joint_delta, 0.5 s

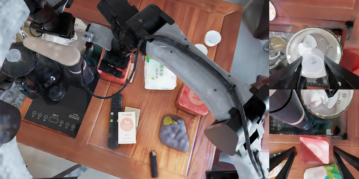R joints 41 141 137 -63 -14 -29, 404 89 104, 12 43 -90, 95 -30 -1, 98. L joints -9 132 124 -69 -1 6, 496 239 104, 22 -1 -97, -25 -97 -5, 54. Camera 163 30 626, 25 -3 -97, -4 -100 2

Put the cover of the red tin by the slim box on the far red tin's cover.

R502480492483500507501 L499504495505501500495
